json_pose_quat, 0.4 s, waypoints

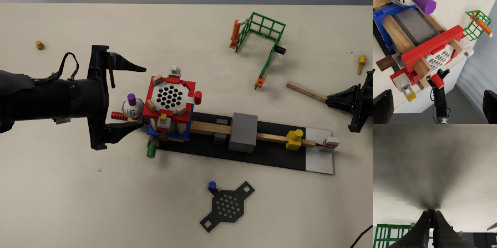R 395 -336 16, 36 66 -66, -88 48 0, 6. L 298 101 203, 36 -74 -57, 80 -6 59, 89. Camera -4 23 705, 44 -2 -90, -1 -100 1
{"right": {"position": [0.395, -0.336, 0.016], "rotation": [0.354, -0.465, 0.784, 0.208], "gripper": 0.006}, "left": {"position": [0.298, 0.101, 0.203], "rotation": [0.460, 0.725, 0.507, -0.072], "gripper": 0.089}}

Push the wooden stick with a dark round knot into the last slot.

{"right": {"position": [0.415, -0.335, 0.102], "rotation": [0.344, -0.621, 0.696, 0.104], "gripper": 0.000}, "left": {"gripper": 0.090}}
